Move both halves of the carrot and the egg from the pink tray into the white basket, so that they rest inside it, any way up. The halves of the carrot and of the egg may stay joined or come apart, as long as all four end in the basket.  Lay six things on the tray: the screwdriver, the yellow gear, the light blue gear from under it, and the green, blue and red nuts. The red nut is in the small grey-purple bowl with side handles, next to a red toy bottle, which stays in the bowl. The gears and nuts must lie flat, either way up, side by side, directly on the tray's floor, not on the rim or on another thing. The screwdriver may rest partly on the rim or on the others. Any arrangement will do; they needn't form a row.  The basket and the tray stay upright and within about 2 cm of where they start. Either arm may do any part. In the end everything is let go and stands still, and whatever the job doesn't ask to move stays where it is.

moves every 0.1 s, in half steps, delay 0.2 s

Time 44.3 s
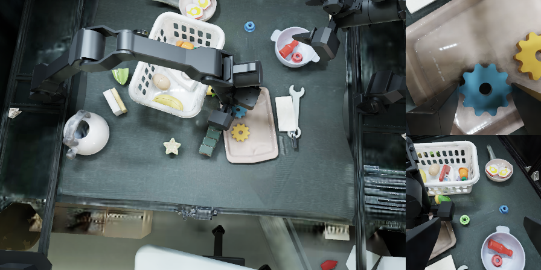C578 R555656347435571527538500592086 L528721315536592483457500410048

L500502500500500500516
L498502500500500500511
hold
hold
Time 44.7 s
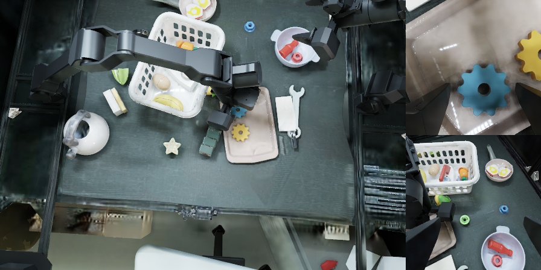C578 R555656347435571527538500592086 L528722315536592483457500410060

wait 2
L500494500
L500492500
L500474502
L500462500
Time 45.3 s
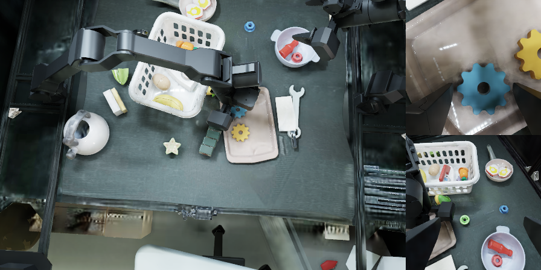C578 R555656347435571527538500592086 L527722315536592483457500410061

L494454503500500500509
L488454502500500500509
L492474503
L498492500
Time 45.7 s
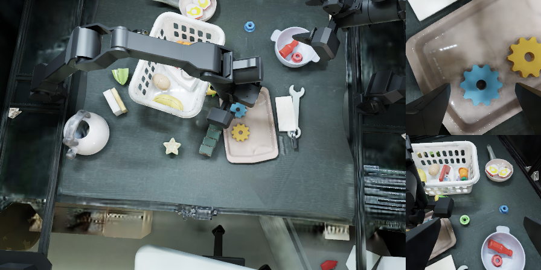C578 R555656347435571527538500592086 L526714315536592483457500410071

hold
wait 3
L498490502
L489470505501500496500
L477442507501498492500
